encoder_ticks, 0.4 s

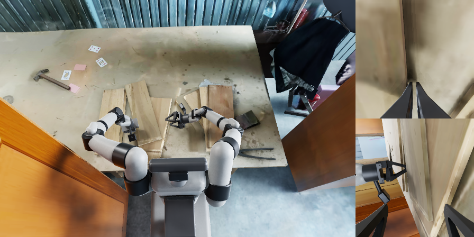R joints -42 21 -65 -57 106 46 -30, 433 49 68, 3 94 -34, -3 -34 -94, 69. L joints -54 48 -76 -69 -59 -43 -27, 405 281 19, 2 -7 -100, -25 97 -8, 5. Camera -184 -4 1292, 46 0 -89, -3 -100 -2
1573,2282,1312,1402,3252,2569,1704,69,1438,2597,1184,1258,1373,1554,1740,5

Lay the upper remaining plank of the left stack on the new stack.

1572,2282,1312,1402,3252,2569,1704,70,1430,2598,1171,1222,1423,1588,1698,5
